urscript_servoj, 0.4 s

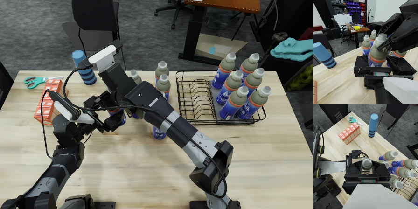R joints 48 115 124 -53 2 2, 373 161 276, 50 50 -70, 71 -70 0, 38. L joints 7 73 27 36 48 7, 369 154 211, 75 -65 -11, -65 -76 0, 75. Camera -2 -5 848, 50 -2 -86, -1 -100 1
servoj([0.8419, 2.0152, 2.1640, -0.9277, 0.0406, 0.0350]) # right
rq_move(151) # right
servoj([0.1287, 1.2730, 0.4728, 0.6335, 0.8344, 0.1223]) # left
rq_move(48) # left

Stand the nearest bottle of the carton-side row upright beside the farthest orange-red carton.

servoj([0.8437, 2.0242, 2.1739, -0.9365, 0.0429, 0.0371]) # right
rq_move(255) # right
servoj([0.1275, 1.2732, 0.4753, 0.6335, 0.8326, 0.1196]) # left
rq_move(190) # left
